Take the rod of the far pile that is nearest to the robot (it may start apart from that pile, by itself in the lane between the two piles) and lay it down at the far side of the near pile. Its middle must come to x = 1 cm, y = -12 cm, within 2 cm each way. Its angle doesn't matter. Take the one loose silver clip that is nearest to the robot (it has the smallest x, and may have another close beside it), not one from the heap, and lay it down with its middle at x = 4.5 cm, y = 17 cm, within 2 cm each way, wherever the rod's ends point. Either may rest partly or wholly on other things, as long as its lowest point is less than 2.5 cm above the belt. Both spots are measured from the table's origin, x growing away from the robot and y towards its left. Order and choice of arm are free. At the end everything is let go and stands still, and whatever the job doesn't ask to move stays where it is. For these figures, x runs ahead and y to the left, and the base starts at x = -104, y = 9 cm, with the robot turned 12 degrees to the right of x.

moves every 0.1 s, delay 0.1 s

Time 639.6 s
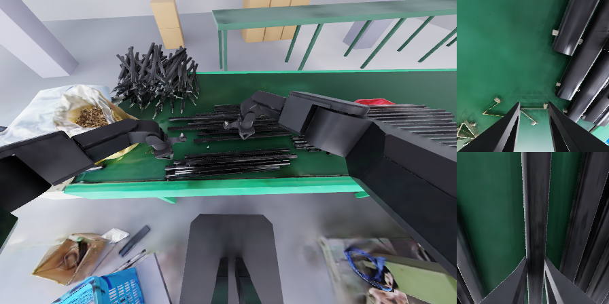C560 R516640350500600498490502599020e561555305 L425639322499600499537499407034e380556270

R508488510 L499490503
R507488510 L499490503
R505489509 L499491503
R501491506 L500494502
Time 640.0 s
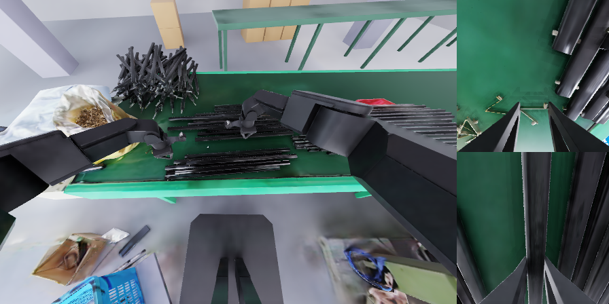C560 R518639352500600499492501600019e563555305 L425638322500600500537500407034e380556270

R499496502 L500497500
hold
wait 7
R486498496 L504499506
R472498492 L507498511
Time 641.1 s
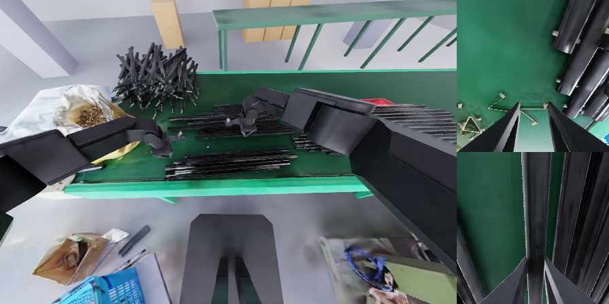C560 R518637353500600500492500600020e563554306 L425637322500600500537500407034e380555270

R466498489 L508499512
R462501475499497502490 L511503513
R464502465498497502490 L511506512
R470507462497496503490 L510505512
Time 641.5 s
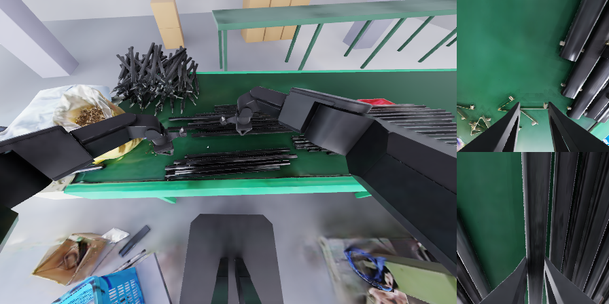C560 R511634351502600502495498600019e562555305 L427635326500600501537501407034e381555272

R483512464497497502490 L508506510
R492510471 L506508508
R493508474 L506508508
R490507475498498502490 L505507507
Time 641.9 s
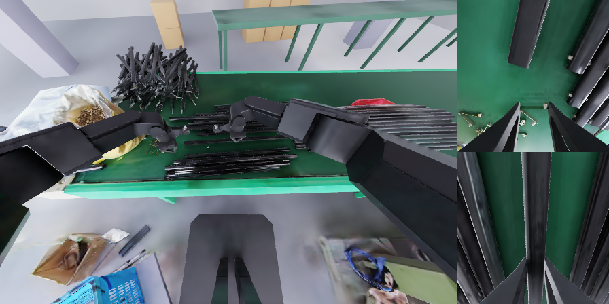C560 R505636342501600501493499600019e564560303 L429636330501600501538501407034e384556275

R489507477498498502490 L505506506
R493506482 L504506504
R496509487 L503509503
R497511490 L502511501
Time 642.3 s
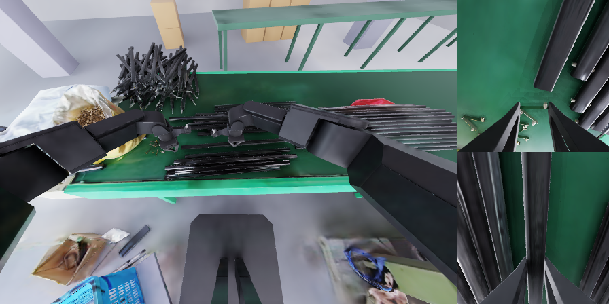C560 R503637337500600501492499600019e566562301 L431637331502600501538500408034e385557276

R498514491 L501513500
R499515491 L501514499
R499515492 L502515499
R497511491 L502512498
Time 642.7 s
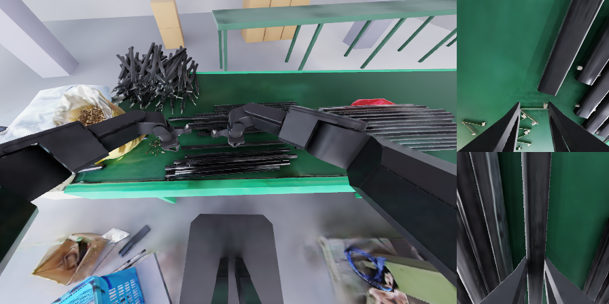C560 R503639337498600501492499600019e566563301 L431638332502600502538501408034e386558277

R497509491 L501510497
R496508490 L501509496
R495508490 L501509496
R495507491 L501509496
R496507491 L501509496
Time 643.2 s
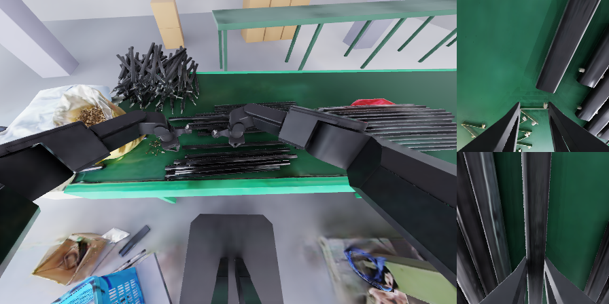C560 R503640337499600501493499600019e566563301 L431639333502600502538501408034e387558277

R496505493 L502508497
R495502496 L501504498
R495499498
R496499498
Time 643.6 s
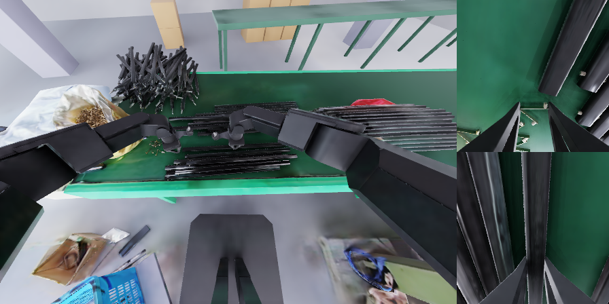C560 R503642336499600500493500600019e565565300 L431641332501600501538500407034e388559277

R498499499
hold
hold
R499499499500500500514 L499499500500500501514
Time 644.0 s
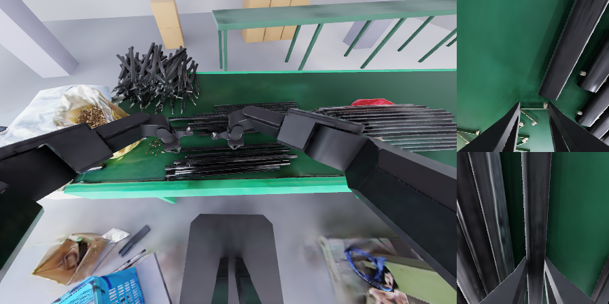C560 R503641336499600500493500600019e565565300 L431641332501600501538500407034e388559277

R499500499500500500510 L499499500500500500508
R500500499500500500508
hold
hold
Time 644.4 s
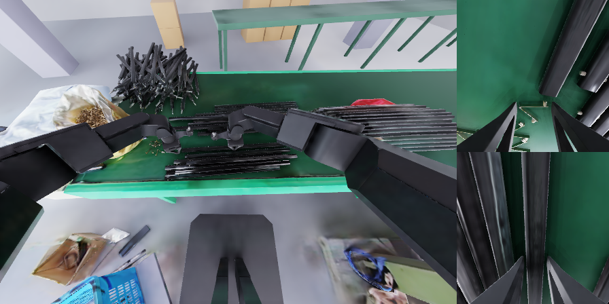C560 R502641335499600500493500600028e565565300 L431641332501600501538500407043e388559277

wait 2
R501492500 L500492500
R501485500 L500485500
R500466500500500501516 L503465500502500495500
R502449502501500501516 L504447500505501490500
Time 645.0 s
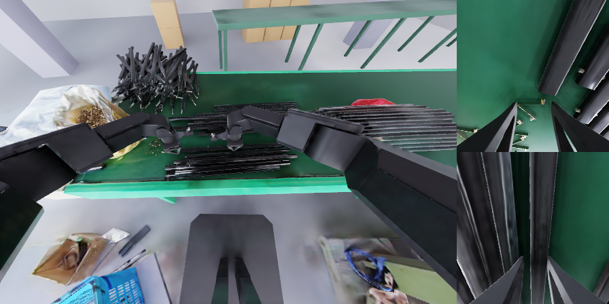C560 R501639333501600498491502600031e565564301 L431640330501600498538498408043e387558276

R505437505502500502520 L500433502508501488512
R507431508504501502512e524457513 L501430501509501488512
R505453509504500502507e516465511 L505455499506502493508
R508477509505498498500 L505478500504502497500
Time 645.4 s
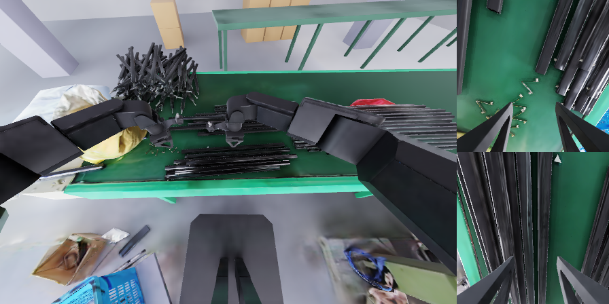C560 R500620331497600497492503600053e571558302 L431621330514599505539499408053e378551270

R507496505 L505491500
R507500502 L505493499
R506500502 L506493500
R506500502 L505493500
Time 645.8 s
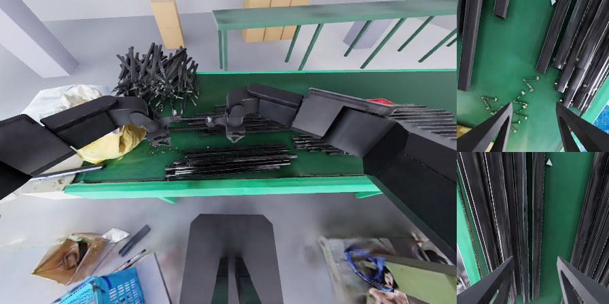C560 R501616333498600500491500600053e572554304 L431618330515599506538500408054e377549269

R506500502 L504495500
R505500502 L502496500
R503499501 L501497500
L500497501
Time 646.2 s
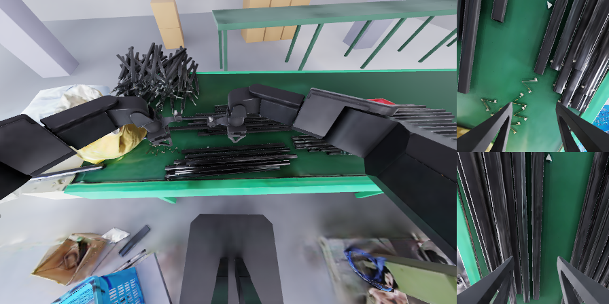C560 R502617333499600500492500600053e573554304 L432618329516599507537500407054e377549269

L499498501
L499498501
L499499500
L499499500
L498499500
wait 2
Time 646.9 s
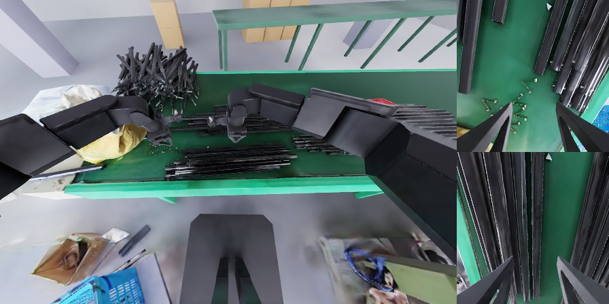C560 R502617333499600500492500600053e573554303 L432617329516598507537500407054e377549269

hold
hold
hold
hold
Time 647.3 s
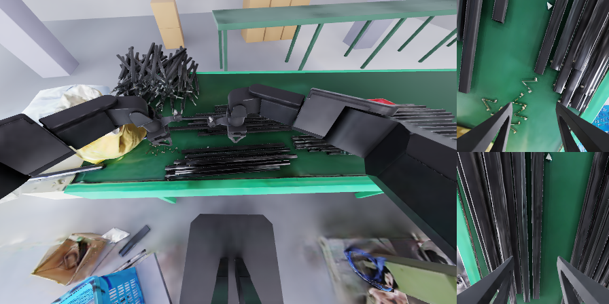C560 R502617333499600500492500600053e573554303 L432617329516598507537500407054e377549269

hold
hold
hold
hold
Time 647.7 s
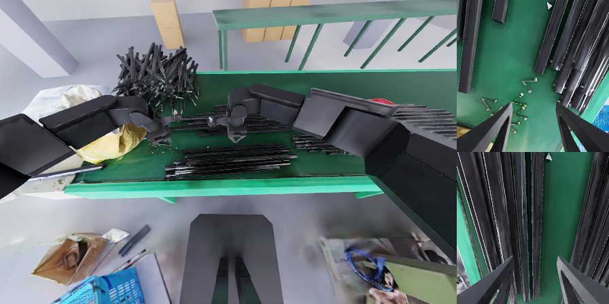C560 R502617333499600500492500600053e573554303 L432617329516598507537500407054e377549269

hold
hold
hold
hold
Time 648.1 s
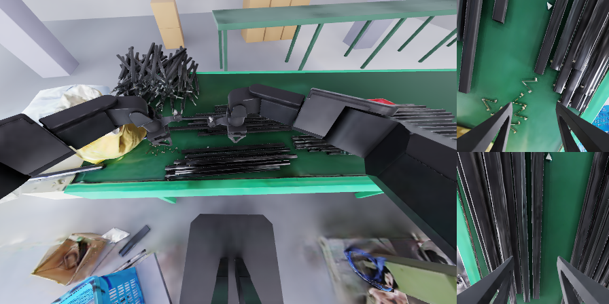C560 R502617333499600500492500600053e573554303 L432617329516598507537500407054e377549269

done
